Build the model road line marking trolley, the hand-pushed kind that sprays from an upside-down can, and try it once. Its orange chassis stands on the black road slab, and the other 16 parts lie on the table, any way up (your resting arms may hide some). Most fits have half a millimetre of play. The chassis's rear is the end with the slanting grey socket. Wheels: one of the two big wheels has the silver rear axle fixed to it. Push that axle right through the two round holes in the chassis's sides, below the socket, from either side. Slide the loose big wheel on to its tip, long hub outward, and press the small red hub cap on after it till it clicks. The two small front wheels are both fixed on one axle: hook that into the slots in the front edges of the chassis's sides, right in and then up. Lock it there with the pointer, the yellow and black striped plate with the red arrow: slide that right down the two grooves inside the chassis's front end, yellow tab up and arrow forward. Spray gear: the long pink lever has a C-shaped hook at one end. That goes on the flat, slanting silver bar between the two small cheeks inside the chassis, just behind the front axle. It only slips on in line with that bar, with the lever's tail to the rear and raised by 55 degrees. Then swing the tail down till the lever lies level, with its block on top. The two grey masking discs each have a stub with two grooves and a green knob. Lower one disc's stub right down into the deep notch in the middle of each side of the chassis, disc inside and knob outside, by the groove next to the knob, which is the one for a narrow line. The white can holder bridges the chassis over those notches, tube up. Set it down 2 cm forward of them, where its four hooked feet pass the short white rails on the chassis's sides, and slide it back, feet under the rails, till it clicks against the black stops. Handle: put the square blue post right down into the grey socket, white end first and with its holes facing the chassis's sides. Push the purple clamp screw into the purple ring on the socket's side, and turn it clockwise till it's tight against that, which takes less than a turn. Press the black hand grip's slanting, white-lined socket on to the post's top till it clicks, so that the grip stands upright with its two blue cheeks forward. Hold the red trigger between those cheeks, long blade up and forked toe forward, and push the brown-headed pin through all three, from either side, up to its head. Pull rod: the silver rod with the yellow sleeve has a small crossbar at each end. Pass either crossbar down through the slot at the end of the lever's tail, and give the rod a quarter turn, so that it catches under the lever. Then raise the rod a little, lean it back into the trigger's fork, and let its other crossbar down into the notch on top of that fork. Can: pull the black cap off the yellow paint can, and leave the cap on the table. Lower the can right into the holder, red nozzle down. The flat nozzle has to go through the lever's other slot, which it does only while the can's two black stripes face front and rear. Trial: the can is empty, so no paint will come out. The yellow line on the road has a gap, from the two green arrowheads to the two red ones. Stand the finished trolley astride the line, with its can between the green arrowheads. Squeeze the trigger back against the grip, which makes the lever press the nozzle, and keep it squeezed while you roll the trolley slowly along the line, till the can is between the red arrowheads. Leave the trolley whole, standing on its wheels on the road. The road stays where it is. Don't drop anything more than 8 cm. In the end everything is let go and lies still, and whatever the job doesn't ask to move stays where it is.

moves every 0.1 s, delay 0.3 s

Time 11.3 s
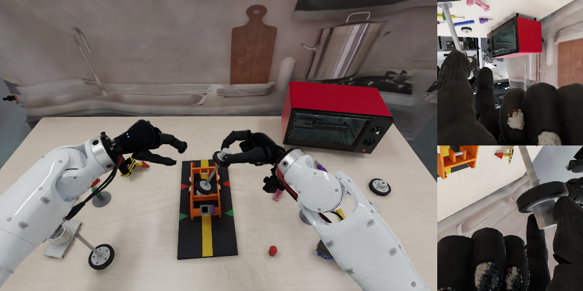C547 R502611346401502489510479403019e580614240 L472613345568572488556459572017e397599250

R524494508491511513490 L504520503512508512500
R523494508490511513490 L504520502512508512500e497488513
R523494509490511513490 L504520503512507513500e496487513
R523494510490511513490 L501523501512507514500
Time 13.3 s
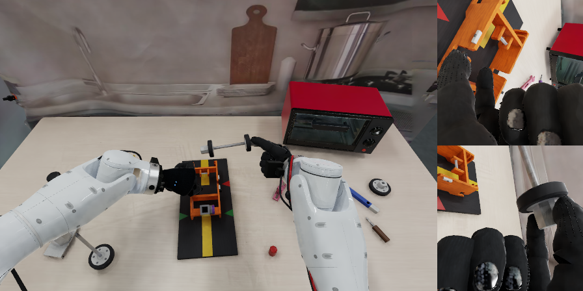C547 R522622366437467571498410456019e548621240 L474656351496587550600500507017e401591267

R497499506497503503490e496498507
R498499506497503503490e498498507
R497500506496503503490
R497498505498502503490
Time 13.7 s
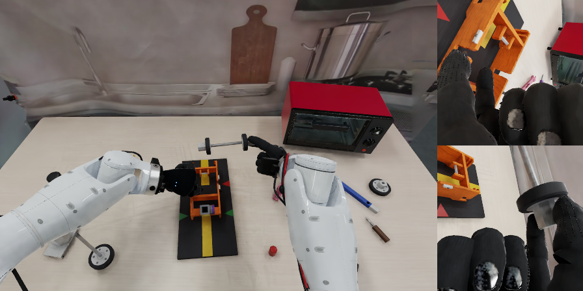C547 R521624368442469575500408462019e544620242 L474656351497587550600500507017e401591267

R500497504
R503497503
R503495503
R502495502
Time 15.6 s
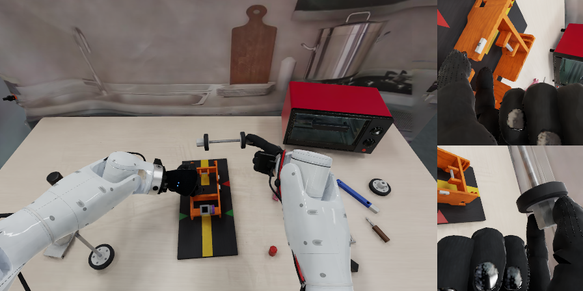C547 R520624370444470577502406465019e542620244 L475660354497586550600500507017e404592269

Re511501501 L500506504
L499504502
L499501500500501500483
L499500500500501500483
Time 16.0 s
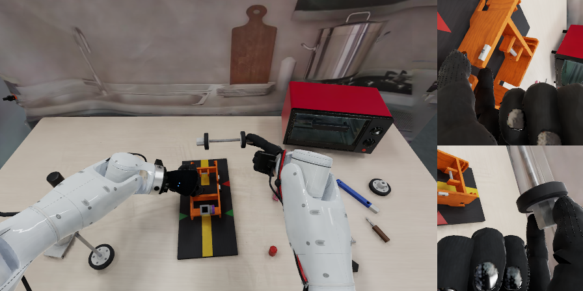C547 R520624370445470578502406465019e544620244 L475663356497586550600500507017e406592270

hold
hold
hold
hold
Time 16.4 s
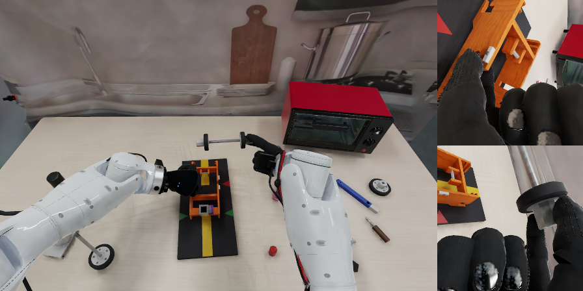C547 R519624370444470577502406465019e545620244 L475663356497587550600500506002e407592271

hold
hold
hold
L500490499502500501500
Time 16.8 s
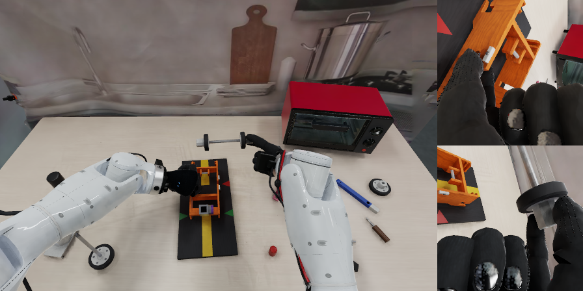C547 R520624370444470577502406465019e545620244 L475663356497587550600500506002e406592270

L500479497504500501500
L502474486508500500500
L503475475511500500500
L504484477508501499500
R496507500e507501499 L505492474508501499500
R491514499e508501497 L503497468511500500500
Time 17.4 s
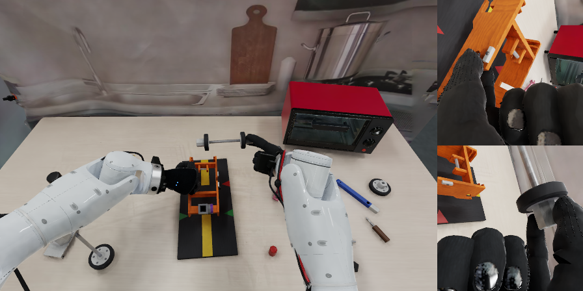C547 R520624370444470577502406465019e545620244 L474656353495582558600502507002e400591266

R489519498 L504501462510501500500
R485525497 L505506468508501500500
R482531497499500499490 L503511475507501500500
R480532496 L502512478506501500500
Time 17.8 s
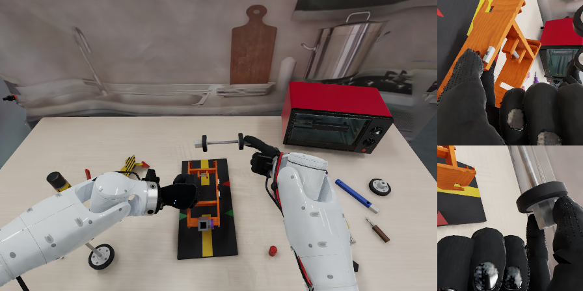C547 R517628370445469577502407464019e547620243 L475652341495571571600501507002e392591255

R480531496 L501508487
R482529497e500500499 L501503494
R483527496e501500500
R487522497
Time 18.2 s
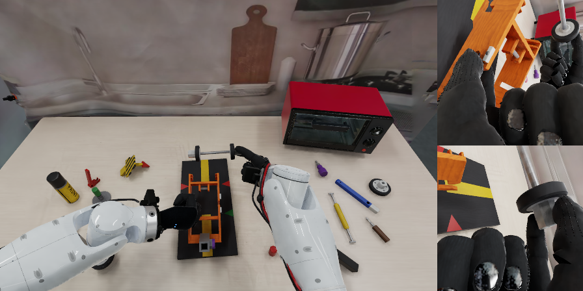C547 R511639370445470578501407464019e546620242 L476656333495564576600500506002e389591250

R492514499
R493510497
R494509495
R494509494
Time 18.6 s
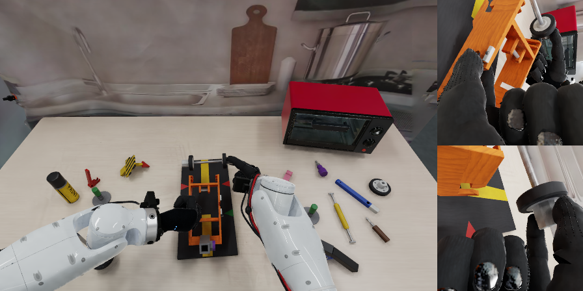C547 R506647369445470578501406465019e545620242 L476656333495564576600500506002e389591249

R495509494
R495507495
R495508495
R495507496
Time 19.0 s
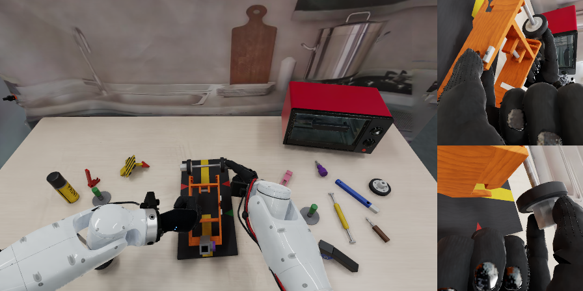C547 R504650367445470578501406465019e545620241 L476656333495564576600500506002e389591249

R495507496
R496504497
R498503498
R498501499
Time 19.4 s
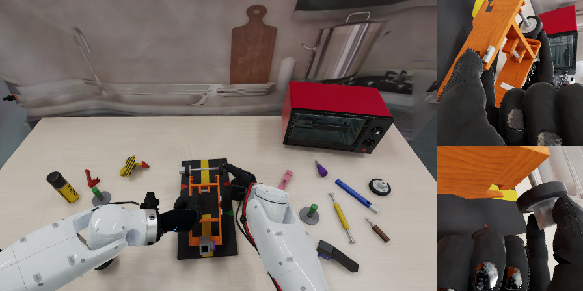C547 R503652366445470578501406465019e544621240 L476656333495564576600500506002e389591249

R498501499
R499501499
R499501499
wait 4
R501501500500500503490
R502501500500499506490
R504503496500500504490
R505504493
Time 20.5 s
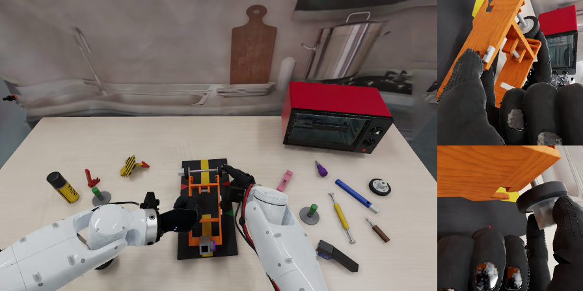C547 R502653365444470577502406465019e544621240 L476656333495564576600500506002e389591249

R503504491
R502501495
R501502495
R501503494 L500499502
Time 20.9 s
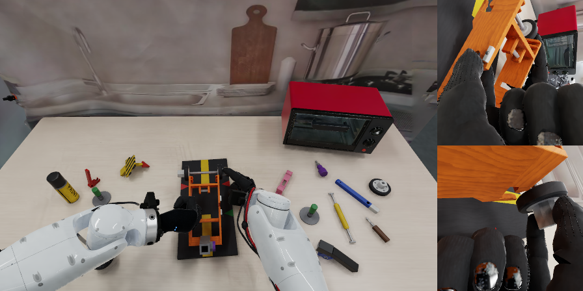C547 R503654363446467577507407465019e545621238 L476656332495564576600500506002e389591249

R500504492 L500499502
R499504492 L500498502
R498504493 L501498502
R497503495 L501498502
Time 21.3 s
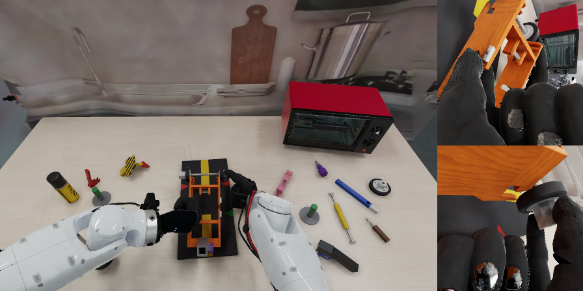C547 R504655361446467578506407464019e545621236 L476657332495565576600501506002e389591249

R496502496 L501497502
R496502497 L501497502
R496502497 L502497502
R496502497 L502497502
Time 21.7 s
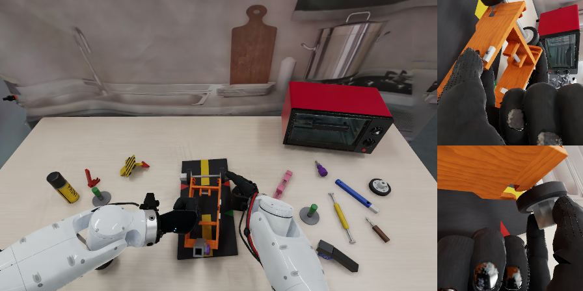C547 R505655360446467578506407464019e545622234 L475657332495565576600501506002e389591249

R496502497 L502497502
R496502497 L502497501
R496502497 L501498501
R496502497 L501498501
R496502497 L501498501
R496502497 L501498501
R496502497 L501498501
R496502497 L501498501
R497503493499501501490 L501498501
R497504491499503500490 L501498501
R497504490499503500490 L501498501
R495503490499503501490 L501498501
R494503489499503501490 L501498501
R494504489499502501490 L501498501
R493503491 L502498501
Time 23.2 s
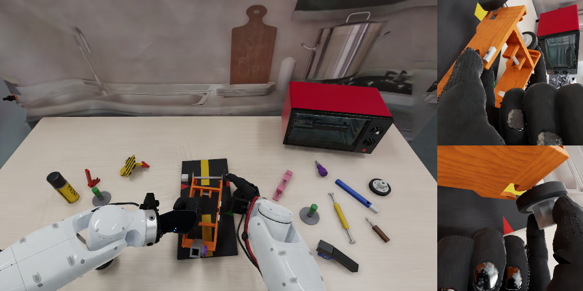C547 R506656359451468581503407464019e544622232 L476657332495565576600501506002e389591249

R491502493 L502498501
R490501495 L502498501
R490501496 L502498501
R491501497 L502498501
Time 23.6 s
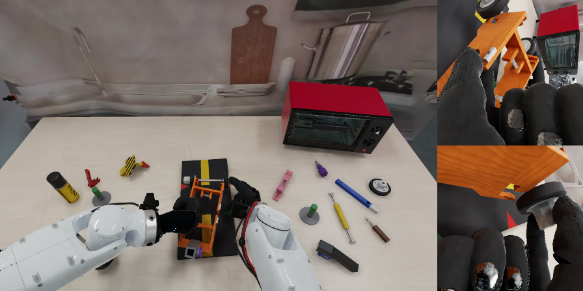C547 R507657356454468583501407464019e542622229 L475657332495565576600501506002e389591249

R491501496 L502498501
R491501496 L502498501
R491501497 L502498501
R491501497 L502498501
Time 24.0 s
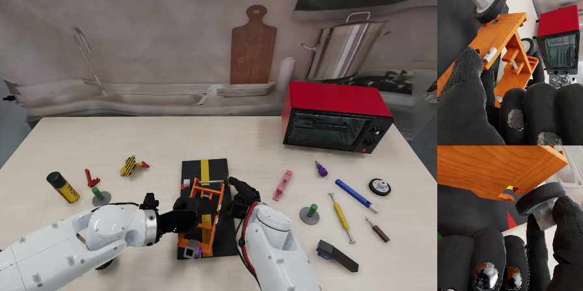C547 R507657356454468583501407464019e542622229 L475657332495565576600501506002e389591249

R491501496 L502498501
R491501496 L502498501
R491501497 L502498501
R491501497 L502498501
R491501496 L502498501
R492499502 L502498501
R494497508 L502498501
R495496512 L502498501
R498495512 L502499500
R500496510
R503497506
R503498505
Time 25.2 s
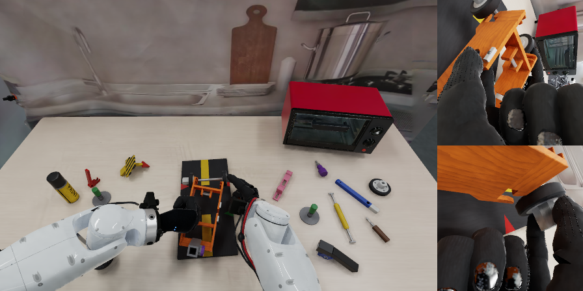C547 R505656359453468582502406465018e542622232 L476656333495564576600500506002e389591249

R503498507
R503497509
R503496508
R503497506
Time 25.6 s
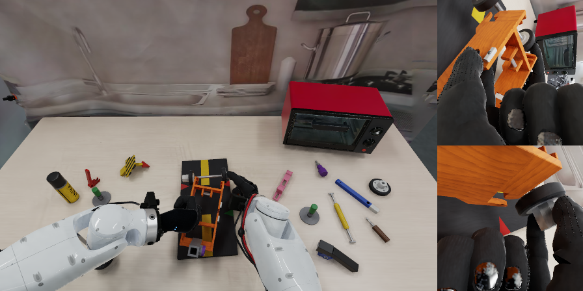C547 R506656361453468582503406465018e542621234 L476656333495564576600500506001e389591249

R502498504
R502499502
R502499501
R502499501
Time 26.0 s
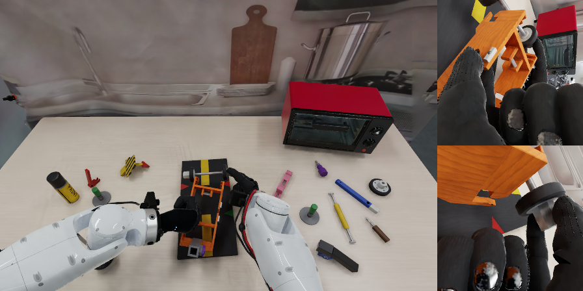C547 R506655364453468582502406465018e542621236 L476656333496564576600500506001e389591249

R502499501
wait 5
R497500508494500502490
R494500517488499503490
R492496523487499503490 L500500506501495499500
R493496521488499503490 L501501511501492497500
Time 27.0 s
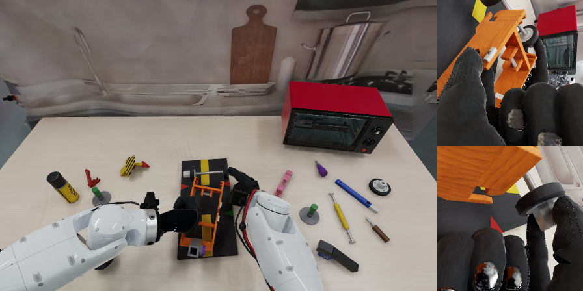C547 R507655364453469583503406467018e542621238 L476656333495564576600500506001e389591249

R495498513493499502490 L503500508500494497500
R497499511493500501490 L501499508501495497500
R496502510491499501490 L501499509501494497500
R495498512493499502490e502492521 L502499509501494497500
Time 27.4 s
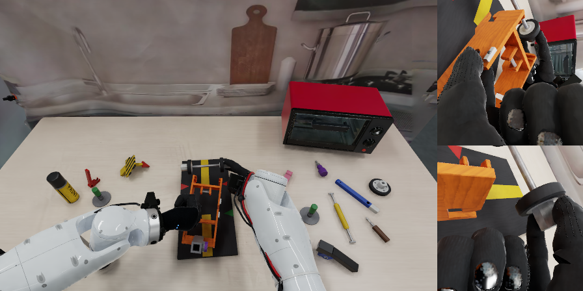C547 R504654372452482586508402483018e538618248 L476657335491564576599499512001e390592249

R497500510495500501490e505493517 L502499508501496498500
R499502504497499499490 L501499505
R498501500 L501498506501497498500
R499502499 L501498508501495497500
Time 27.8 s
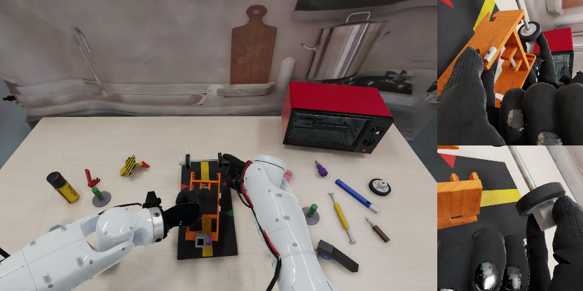C547 R502654376452489587511401494018e537615255 L476657338488564576598496519001e392594249

R499502499 L501499508501494497500
L501499508501494497500
Re509501501 L502499506500497498500
Re509501501 L502498503
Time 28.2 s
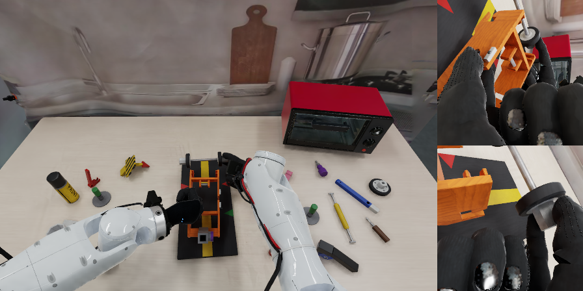C547 R502654376451491587511401495018e538614257 L476657340485563576597494524001e393596249

L501498502
L501498502
L501498502
L501498502
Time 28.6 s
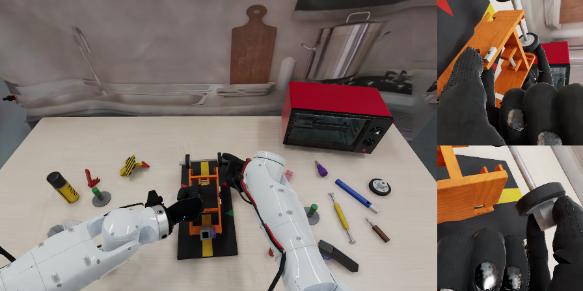C547 R502654376451491587509401495018e540614257 L476657341483564575596492528001e394597249

L501498502
L500498501
hold
hold
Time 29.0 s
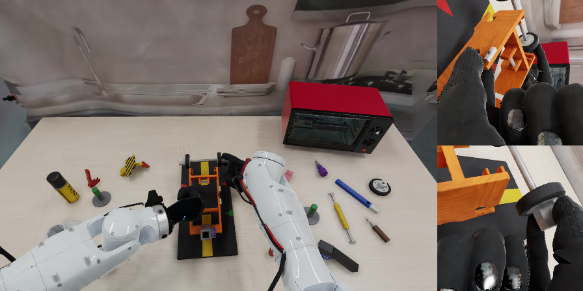C547 R502654376451491587510401496018e540614257 L476657341484564575596492528001e394597249

hold
R500502499
R500505497500500502490
R500507495
R500508494499500502490
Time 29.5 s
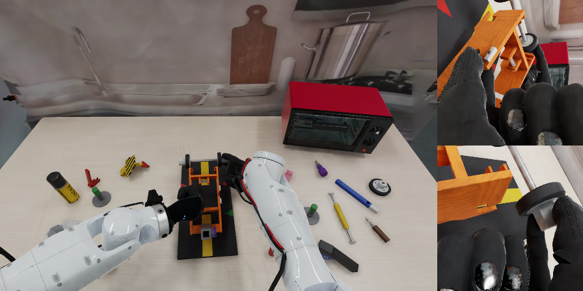C547 R502654376451491587510401496018e540614257 L476657341484564575596492528001e394597249

R499505496
R499502498e507501499
Re507501500
hold
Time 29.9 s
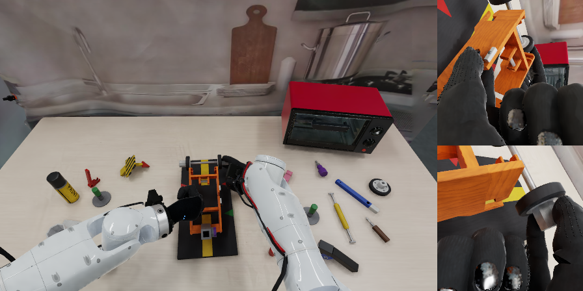C547 R502656375451490587512401496018e541615256 L476657341484564575596492528001e394597249

hold
hold
hold
hold
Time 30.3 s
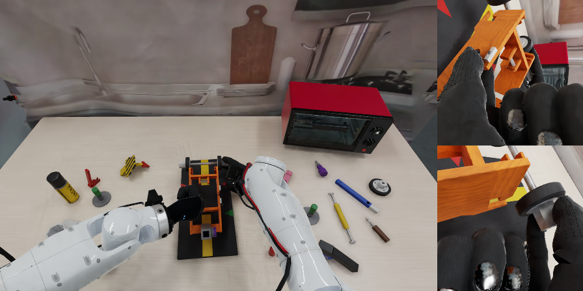C547 R502657374451490587513401496018e542615256 L476657341484564575596492528001e394597249

R499498500500499501490
R499498500
hold
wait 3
R499500500
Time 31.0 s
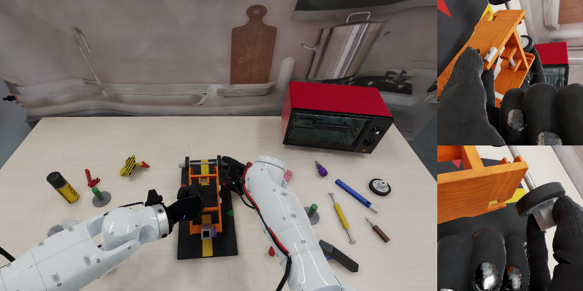C547 R502656375451490587513401496018e542615256 L476657341484564575596492528001e394597249

R500501497
R500503493
R500505490
R500505490e510504493
R500503493e511503495
R501504493
R499504492
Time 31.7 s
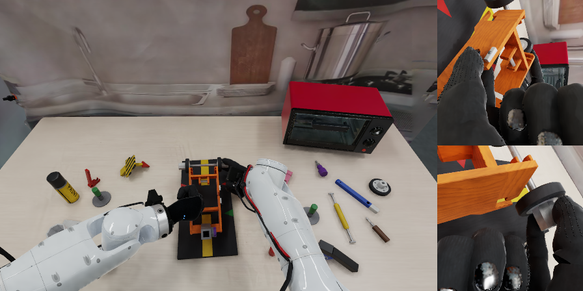C547 R502657372451489587514401496018e543616254 L476657341484564575596492528001e394597249

R500504492
R500503496
R501502498e505500500
R501502499e505500500
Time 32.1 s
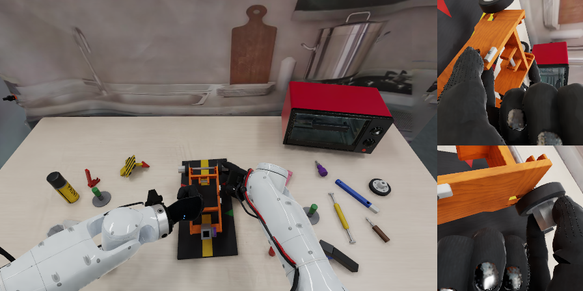C547 R502658369451490586514401496018e546617252 L476657341484564575596492528001e394597249

hold
hold
hold
hold
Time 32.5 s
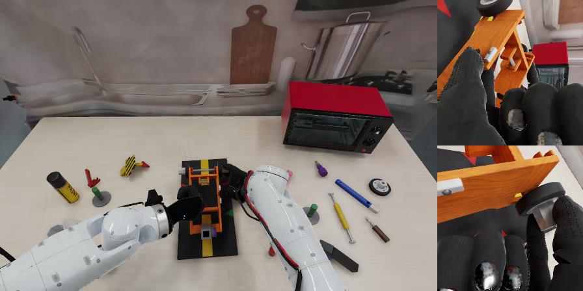C547 R502658369451490586514401496018e547617252 L476657341484564575596492528001e394597249

R500501497
R500502495
R500503493
R501503493
R501503493e509502495
R501504492e511502495
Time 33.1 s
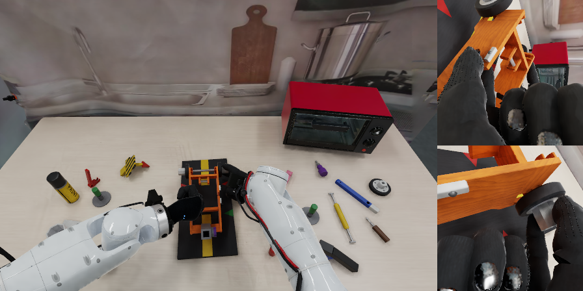C547 R502658368451490586514401496018e547618251 L476657341484564575596492528001e394597249

R500503495
R499502497
hold
hold
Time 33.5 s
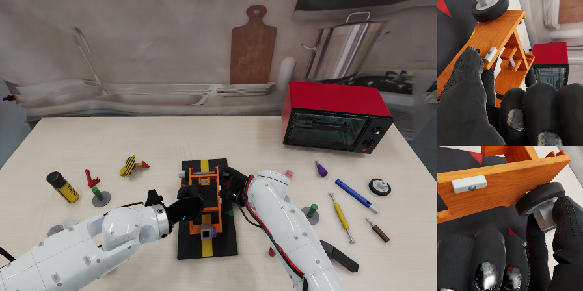C547 R502659366451490587514401496018e549618249 L476657341484564575596492528001e394597249

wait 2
R500500502
R500499505
R500498506
R499497507
R499497507
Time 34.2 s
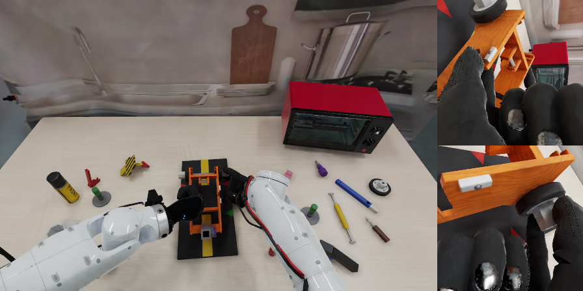C547 R502659366451490586513401496018e550618250 L476657341484564575596492528001e394597249

R499497507e506497509
R500498504e507498506
R501499502
hold
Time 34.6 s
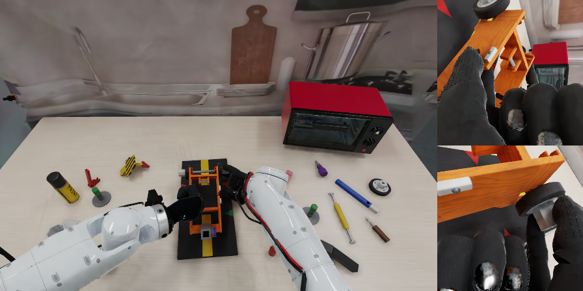C547 R502658368451490587514401496018e549618252 L476657341484564575596492528001e394597249

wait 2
R501500501500500501490
R501501501
R501501499
R500501496
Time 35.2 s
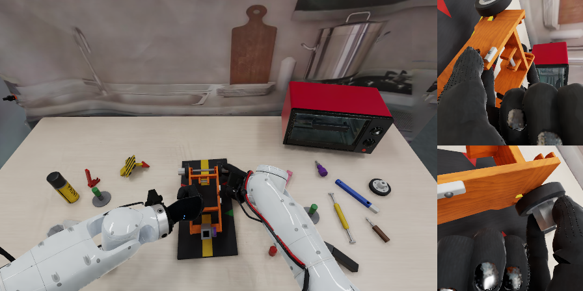C547 R502658369451490586514401496018e551617253 L476657342484564575596492528001e394597249

R500502493
R501503492
R501503493
R501503493e509501496
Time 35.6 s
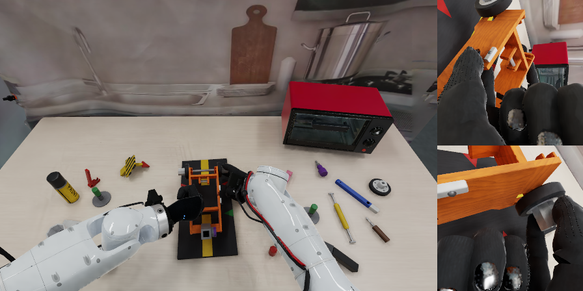C547 R502658368451489586514401496018e552617252 L476657342484564575596492528001e394597249

R501502496e508500498
R499502497
hold
hold
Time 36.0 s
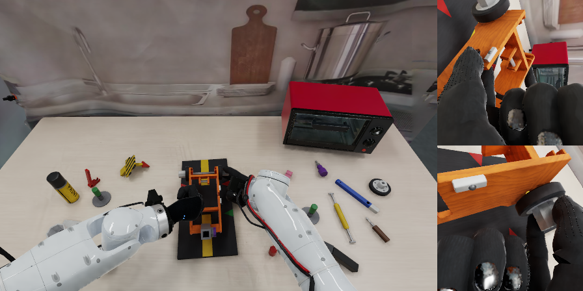C547 R502659366451489587515401496018e553618250 L476657341484564575596491528001e394597249

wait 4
R500501497
R501501494
R501502493
R501501496
hold
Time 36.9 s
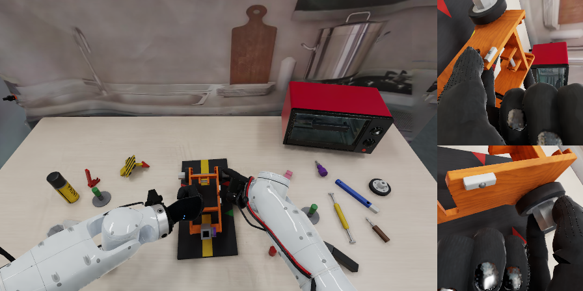C547 R502659365451489586515401496018e554618250 L476657342484564575596492528001e394597249

hold
hold
R501500500500500500519
R501500500500500500519
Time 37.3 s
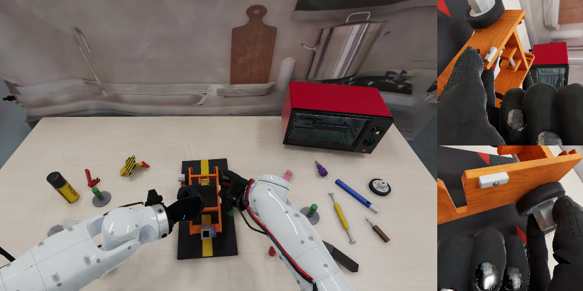C547 R502660363451489586515401496018e554619248 L476657342484564575596492528001e394597249

R501500500500500500512
hold
hold
hold
hold
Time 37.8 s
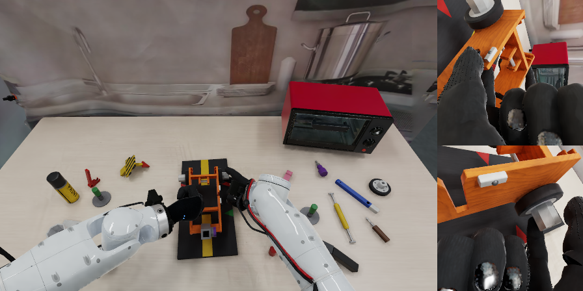C547 R502660363451489586514401496031e554619248 L476657342484564575596492528001e394597249

R504501502
R508501505
R510501507
R510500508
R516497510
R520493512
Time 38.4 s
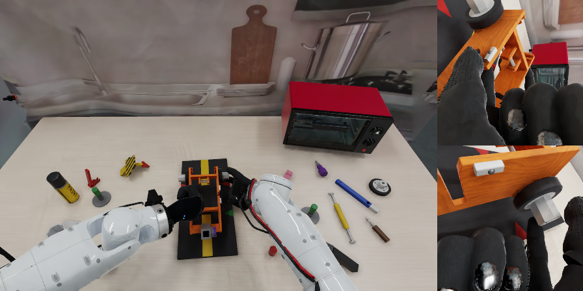C547 R504660364451489586515401496031e555618249 L476657342484564575596492528001e394597249

R516493511
R507496505 L500503502497500499500
R502499502e508498503 L500506504494500498500
Re509498503 L499506507492500498500
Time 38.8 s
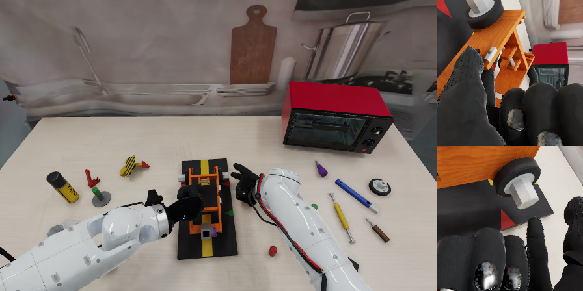C547 R510659367451490586514401496031e558617251 L476657341484564575596492528001e394597249

L498505507492500498500
L498504508493500498500
L498504508493500498500
L499502506496499499500
